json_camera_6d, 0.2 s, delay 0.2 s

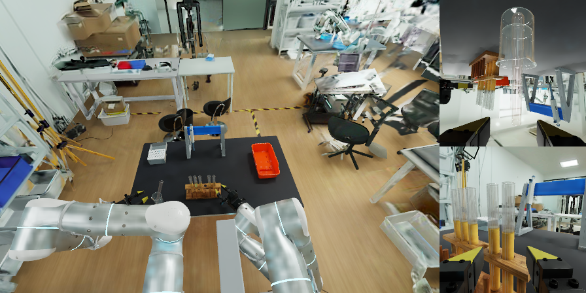R -3 274 1304, -68 -50 53, 73 -50 46, 47. L -461 299 1222, 77 -37 53, -64 -55 54, 44. Camera 1243, -1 -69 -72
{"right": {"position": [-0.003, 0.274, 1.304], "rotation": [-0.032, -0.707, -0.707, 0.732, -0.498, 0.465], "gripper": 0.047}, "left": {"position": [-0.461, 0.299, 1.222], "rotation": [-0.095, 0.748, 0.656, -0.636, -0.553, 0.538], "gripper": 0.044}}

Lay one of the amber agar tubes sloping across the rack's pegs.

{"right": {"position": [-0.019, 0.260, 1.318], "rotation": [-0.032, -0.705, -0.709, 0.729, -0.501, 0.466], "gripper": 0.037}, "left": {"position": [-0.461, 0.299, 1.222], "rotation": [-0.096, 0.749, 0.656, -0.636, -0.553, 0.538], "gripper": 0.045}}
